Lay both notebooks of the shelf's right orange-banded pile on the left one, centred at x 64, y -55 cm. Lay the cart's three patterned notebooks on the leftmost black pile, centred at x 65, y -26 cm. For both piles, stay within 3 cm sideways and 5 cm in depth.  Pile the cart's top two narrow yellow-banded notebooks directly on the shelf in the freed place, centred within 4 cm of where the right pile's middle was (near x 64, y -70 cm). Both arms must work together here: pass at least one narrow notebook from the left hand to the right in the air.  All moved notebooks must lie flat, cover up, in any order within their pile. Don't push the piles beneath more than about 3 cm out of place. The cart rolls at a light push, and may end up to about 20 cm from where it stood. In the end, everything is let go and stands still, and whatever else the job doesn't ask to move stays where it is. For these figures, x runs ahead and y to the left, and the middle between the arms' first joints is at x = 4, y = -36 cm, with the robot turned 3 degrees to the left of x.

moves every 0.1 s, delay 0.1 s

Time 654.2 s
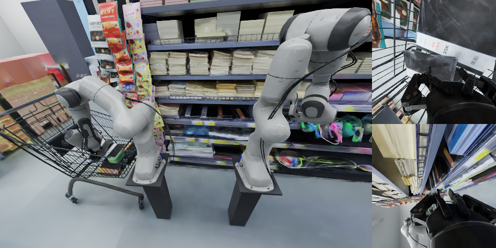C536 R627634449436535569523594474035e608510378 L304716451504593536509536407087e365561414

L500504496
L500504496
L500504496
L500504496
L500504496
L500504496
L500504496
L500504496
L500504496
L500503499
L500503501500500500500
L500503504
L500503507502501500500
L500502509
L499502512504501500500
L499501515505501500500
L499501517506501500500
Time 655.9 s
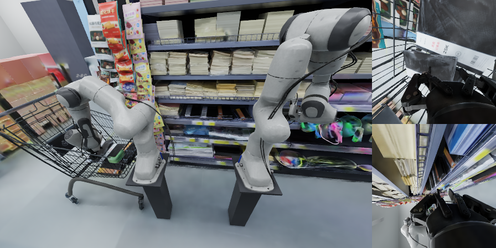C536 R627634449436535569523594474035e608510378 L304716451504593536509536407088e365561414

L500499517506501500500
L500498517507501500500
L500496517508501501500
L500495516509501501500
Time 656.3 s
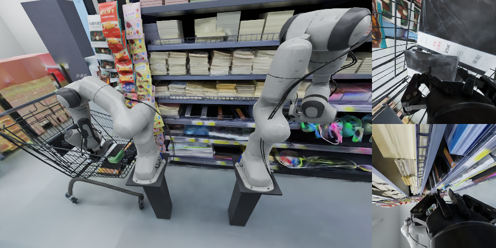C536 R627634449436535569523594474035e608510378 L304716452505593538509537408088e365561413

L500491515509501501500
L500488514509501501500
L499485514509502501500
L498481514509502501500
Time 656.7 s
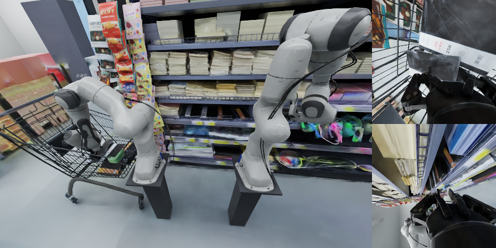C536 R627634449436535569523594474035e608510378 L304715453505591540509540409087e364562412

L496479512508502501500
L495477511507502501500
L495475510507503502500
L496473510506503502500
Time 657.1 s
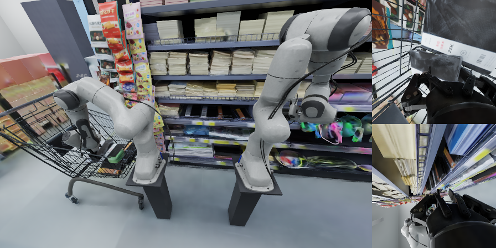C536 R627634449436535569523594474035e608510378 L303714454506590543508542410087e364561410

L495471511506504502500
L494469511506504502500
L495471512506504502500
L496473512505503502500
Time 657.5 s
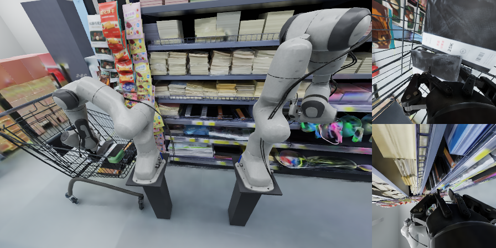C536 R627634449436535569523594474035e608510378 L302712453507590544507543410087e364561410

L497475512505503502500
L498476513505503502500
L499477513505503501500
L499477513505503501500
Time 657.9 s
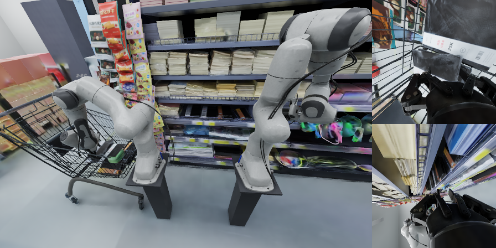C536 R627634449436535569523594474035e608510378 L302711453507589544506544410088e364560410

L499478513505502502500
L499481512504502502500
L500483513504501502500
L500485512504501501500
